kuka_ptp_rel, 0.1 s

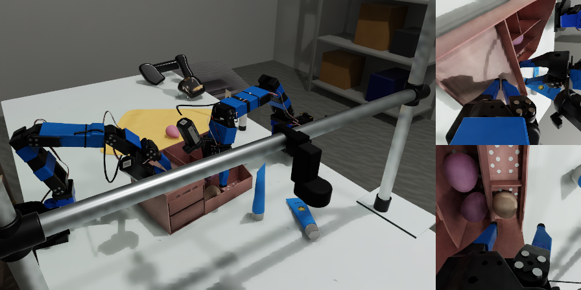R joints -11 35 -29 68 90, -83 -32 81, -8 27 -96, -98 -21 2, 49. L joints 5 -23 34 34 2, -55 60 115, -15 -69 -71, -15 -69 71, 6. Camera -674 271 554, 76 -41 -51, -47 -88 0

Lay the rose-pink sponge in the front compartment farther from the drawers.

R: PTP_REL {A1 2.50, A2 -3.63, A3 0.04, A4 2.57, A5 -2.10}
R: GRIP(50.1)
L: PTP_REL {A1 0.00, A2 0.01, A3 0.16, A4 -0.20, A5 0.07}
L: GRIP(5.4)
